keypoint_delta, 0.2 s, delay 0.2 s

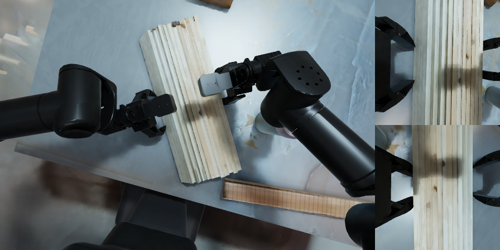R 115 668 94, -22 97 -6, -26 0 97, 62. L -82 689 19, 33 94 10, 29 0 -96, 94. Camera 688, 2 100 -3, 100 -2 0

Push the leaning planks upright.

R450499485497499503497499494 L478501494500500501500500501
